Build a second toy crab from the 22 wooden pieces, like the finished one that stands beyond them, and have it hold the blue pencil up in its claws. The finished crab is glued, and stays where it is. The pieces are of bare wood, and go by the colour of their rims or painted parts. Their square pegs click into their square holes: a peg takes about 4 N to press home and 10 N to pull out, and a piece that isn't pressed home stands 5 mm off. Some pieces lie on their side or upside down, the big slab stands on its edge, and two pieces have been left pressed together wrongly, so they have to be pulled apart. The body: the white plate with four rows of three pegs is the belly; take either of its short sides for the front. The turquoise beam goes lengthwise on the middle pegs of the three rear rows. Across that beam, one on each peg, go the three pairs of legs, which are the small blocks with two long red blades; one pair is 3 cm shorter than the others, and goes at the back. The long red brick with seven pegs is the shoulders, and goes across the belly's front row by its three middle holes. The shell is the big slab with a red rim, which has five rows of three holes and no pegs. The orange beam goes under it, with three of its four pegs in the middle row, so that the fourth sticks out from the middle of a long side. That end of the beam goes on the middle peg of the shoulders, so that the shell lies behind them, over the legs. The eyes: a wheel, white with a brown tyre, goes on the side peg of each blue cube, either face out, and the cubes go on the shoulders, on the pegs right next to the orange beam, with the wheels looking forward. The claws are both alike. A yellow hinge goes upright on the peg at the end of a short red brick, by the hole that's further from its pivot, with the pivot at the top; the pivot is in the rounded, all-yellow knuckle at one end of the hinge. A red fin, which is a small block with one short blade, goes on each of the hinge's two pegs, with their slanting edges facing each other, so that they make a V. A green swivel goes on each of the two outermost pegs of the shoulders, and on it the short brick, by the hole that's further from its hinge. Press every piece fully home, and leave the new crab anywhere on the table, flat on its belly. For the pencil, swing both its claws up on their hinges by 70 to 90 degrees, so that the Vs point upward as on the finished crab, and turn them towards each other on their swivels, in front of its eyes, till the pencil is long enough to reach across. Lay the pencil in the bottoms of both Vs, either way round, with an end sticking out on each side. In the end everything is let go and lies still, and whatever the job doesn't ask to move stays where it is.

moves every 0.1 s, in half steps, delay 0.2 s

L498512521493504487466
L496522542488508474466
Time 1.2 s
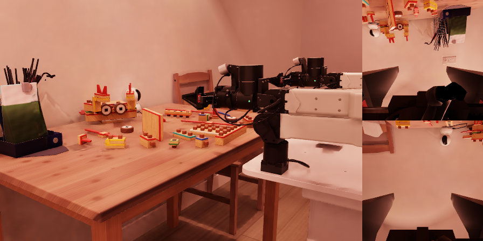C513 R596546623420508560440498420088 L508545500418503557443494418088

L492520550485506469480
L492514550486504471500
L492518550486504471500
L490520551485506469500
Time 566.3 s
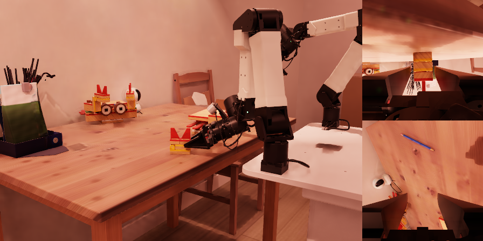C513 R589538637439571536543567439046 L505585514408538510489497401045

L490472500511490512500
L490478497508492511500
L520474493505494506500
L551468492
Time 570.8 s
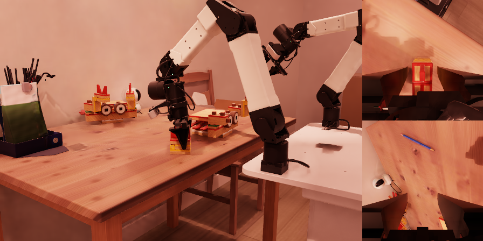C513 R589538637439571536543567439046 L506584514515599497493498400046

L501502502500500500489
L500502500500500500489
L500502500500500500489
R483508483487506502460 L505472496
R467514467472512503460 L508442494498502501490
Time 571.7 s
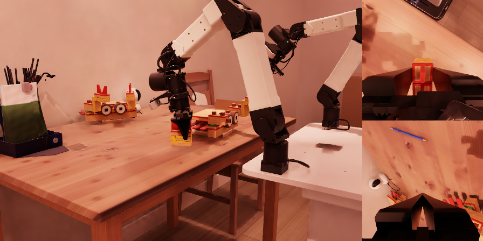C513 R584540632440574529539559429000 L508577513514599496492497400031

R458522456460522497500 L550478484472510533490
R456520456462524495500 L545482490477508536490
R456520456462526495500 L541482492481508538490
R457522454463526493500 L536482496485508541490
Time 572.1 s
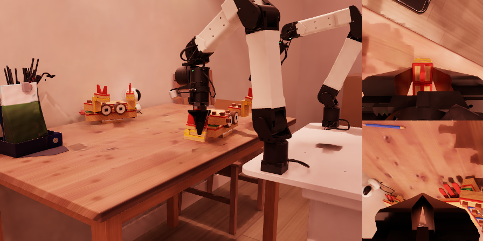C513 R576544623443580518531541414000 L519574511496598479484479404031

R457522454463526490500 L534484500487510544490
R456522453465526489500 L532484504493510545490
R456522453466528487500 L531484505496510545490
R456524453467528485500 L529484509501510546490
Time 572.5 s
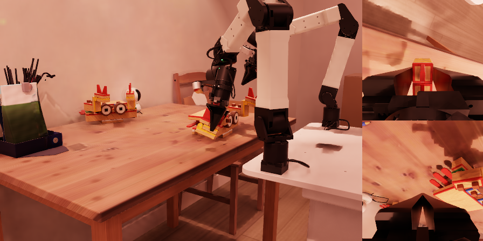C513 R567548613449586506519518403000 L528572511471592472482466408031

R456524453468528483500 L527484510504510546490
R455524451470530482500 L527484513510510545490
R456524450472530481500 L523484515512512543490
R456524450473530480500 L523486518513514542490
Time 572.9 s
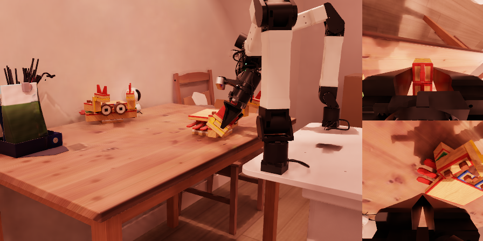C513 R557552603457590496503497400000 L535572513445581477482462409031

R456524450474530477500 L521486519516514543490
R456526450475530476500 L521486522521516539490
R458526449478530474500 L519486526524516540490
R458526449480532472500 L519486530527518537490
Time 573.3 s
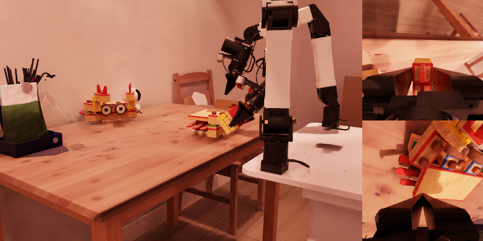C513 R546555592468594486481479404000 L542571517424565492481466408031

R459528450482532471500 L521488532527518534490
R460530452486532471500 L520488535531520532490
R462532451488532469500 L519488536531520529490
R475544462491526474500 L518488539534522527490
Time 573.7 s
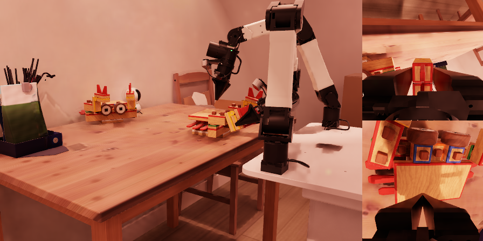C513 R537558583478596481462473412000 L546572522414550509476475406031

R486556473495520479500 L519490540534524527490
R495546489498512487500 L517492544535524524490
R499532496501504494500 L516492545535524521490
R501520502502502496500 L504494546529520516490
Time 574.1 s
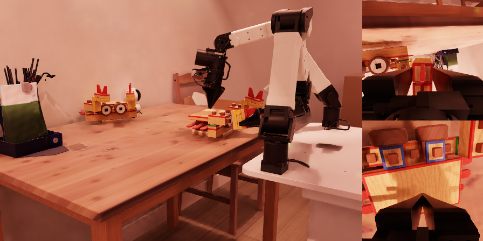C513 R531565576487597477446474420000 L550572529410532529466488407031

R505520504 L495494541519514513490
R505518504504500495500 L491492536513510511490
R505518504504500495500 L494488529510508510490
R505514504504500495500 L496488522506506508490
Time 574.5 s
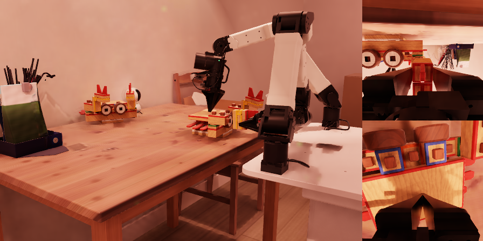C513 R531568575489597477444475421000 L550574537412520543456501410031

R508518504504500495500 L499486513503502508490
R511524505504500492500 L499486506502500506490
R509522506504500492500 L497488500502500506490
R511524505504500492500 L496490498
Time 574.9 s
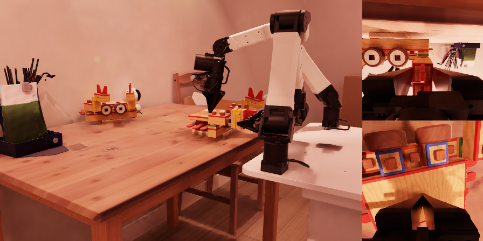C513 R531568575489597477444475421000 L550574540413518546454503411031

R514530505505498489500 L497488500
R514530505505500489500 L497488500
R514530505506500491500 L497492500
R512530506506500491500 L497496500
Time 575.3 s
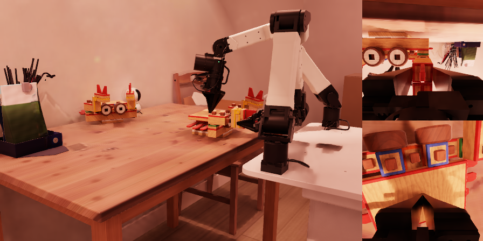C513 R531568575490597477444475421000 L550573540413517546453503412031

R512528506506500491500 L500498500
R514528505506500491500
R512528506506500491500
R512528506506500491500
